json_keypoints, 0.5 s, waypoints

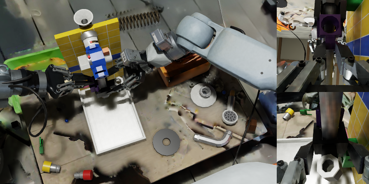R 489 -34 114, 6 86 -50, 100 -7 -1, 50. L 495 9 168, -10 -87 -48, 99 -7 -8, 14. Camera 100 30 984, 35 -15 -92, -39 -92 0
{"right": {"points": [481.4, -137.3, 174.3, 453.8, -31.4, 114.1, 523.4, -36.5, 113.7]}, "left": {"points": [506.4, 113.6, 225.6, 511.3, 8.0, 166.4, 477.8, 10.4, 169.0]}}

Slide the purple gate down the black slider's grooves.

{"right": {"points": [481.5, -137.6, 173.6, 474.7, -32.7, 113.9, 502.6, -34.8, 113.8]}, "left": {"points": [500.6, 114.4, 222.2, 502.7, 9.3, 163.6, 482.7, 10.6, 163.8]}}
